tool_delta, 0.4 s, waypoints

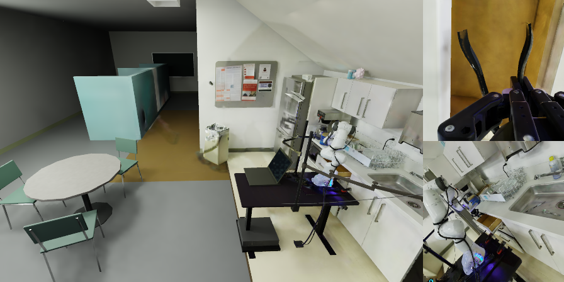R 1579 1300 2362, 4 100 -2, -99 3 -14, 8. Camera 2036, 0 41 91, 100 0 0

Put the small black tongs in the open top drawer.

R496493566509499483493
